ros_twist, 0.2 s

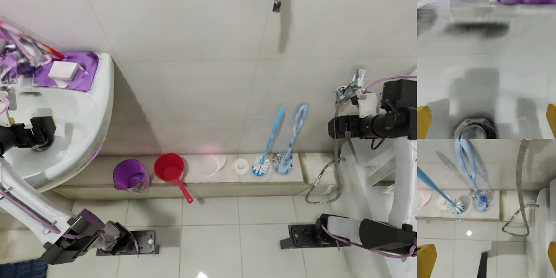R 274 -389 553, 47 2 -88, 2 -100 -1, 94. L 270 512 659, 83 0 -56, 0 -100 0, 94. Camera -81 46 1185, 47 -1 -88, -3 -100 -1

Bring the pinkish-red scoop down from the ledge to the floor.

right_twist: {linear: {x: 0.005, y: 0.052, z: -0.031}, angular: {x: 0.00, y: -0.05, z: 0.02}}
right_gripper: {position: 0.094}
left_twist: {linear: {x: 0.000, y: 0.000, z: 0.000}, angular: {x: 0.00, y: 0.00, z: 0.00}}
left_gripper: {position: 0.094}
